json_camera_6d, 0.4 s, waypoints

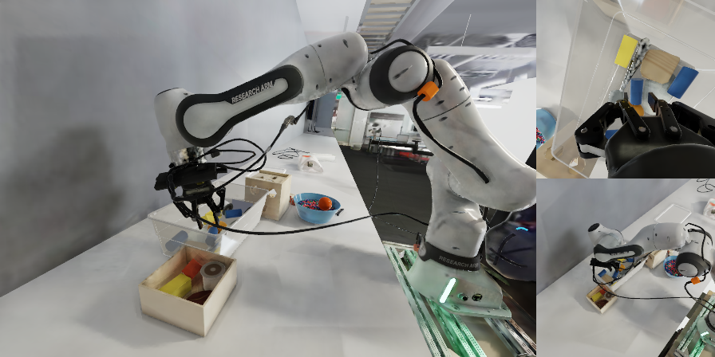R -167 124 597, 18 93 31, -98 21 -6, 43. Camera 366, 8 -96 -28
{"arm": {"position": [-0.167, 0.124, 0.597], "rotation": [0.124, 0.294, -0.948, -0.976, 0.207, -0.063], "gripper": 0.043}}

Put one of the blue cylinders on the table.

{"arm": {"position": [-0.161, 0.158, 0.608], "rotation": [0.122, 0.286, -0.950, -0.978, 0.200, -0.066], "gripper": 0.043}}
